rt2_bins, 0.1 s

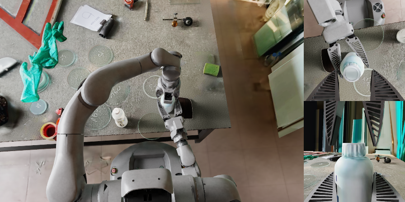R 464 -113 103, 97 24 -3, 24 -97 0, 87. L 450 -109 189, -1 0 -100, 15 99 0, 80. Camera 27 -13 1366, 32 -1 -95, -5 -100 0

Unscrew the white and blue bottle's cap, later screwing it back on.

0 128 128 128 128 128 128 138 128 128 127 128 128 128 90
